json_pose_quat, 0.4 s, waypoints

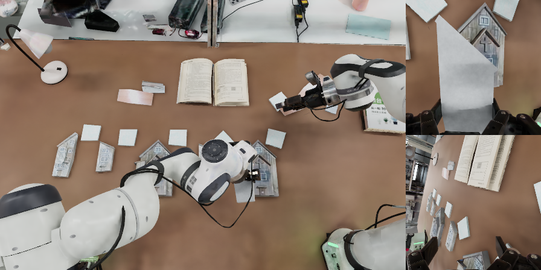R 530 -283 149, -3 82 -58, 30 -54 -78, 87. L 221 -126 158, 0 -33 -94, 1 -94 33, 72. Camera 1 4 1129, 38 2 -93, 3 -100 -1
{"right": {"position": [0.530, -0.283, 0.149], "rotation": [0.457, -0.876, -0.142, -0.056], "gripper": 0.087}, "left": {"position": [0.221, -0.126, 0.158], "rotation": [0.168, 0.986, 0.007, 0.000], "gripper": 0.072}}

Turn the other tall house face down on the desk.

{"right": {"position": [0.596, -0.294, 0.112], "rotation": [0.259, -0.943, -0.205, -0.047]}, "left": {"position": [0.168, -0.086, 0.120], "rotation": [0.093, 0.996, 0.007, 0.000], "gripper": 0.032}}
